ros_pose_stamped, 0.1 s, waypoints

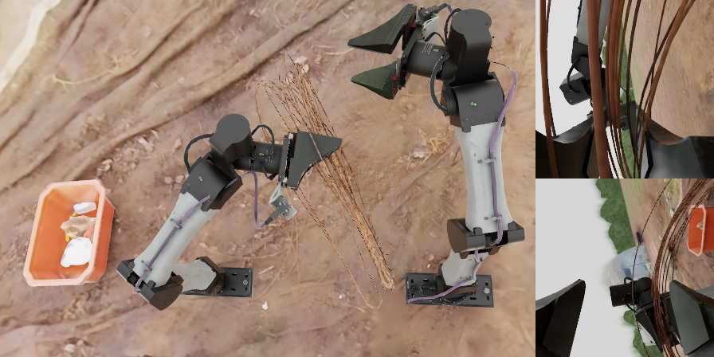R 388 -81 830, 39 91 -15, -25 -5 -97, 87. L 235 -35 794, -11 -99 -10, 16 8 -98, 30. Camera -33 -64 1575, 25 18 -95, 4 -98 -18
right_pose: {position: {x: 0.3879, y: -0.0809, z: 0.8304}, orientation: {x: -0.721, y: 0.230, z: -0.065, w: 0.650}}
right_gripper: {position: 0.0870}
left_pose: {position: {x: 0.2348, y: -0.0346, z: 0.7940}, orientation: {x: 0.100, y: 0.736, z: -0.669, w: 0.013}}
left_gripper: {position: 0.0300}

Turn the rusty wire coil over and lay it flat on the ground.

right_pose: {position: {x: 0.3838, y: -0.0764, z: 0.8319}, orientation: {x: -0.721, y: 0.223, z: -0.052, w: 0.654}}
left_pose: {position: {x: 0.2369, y: -0.0309, z: 0.8257}, orientation: {x: 0.152, y: 0.705, z: -0.691, w: 0.054}}
left_gripper: {position: 0.0000}
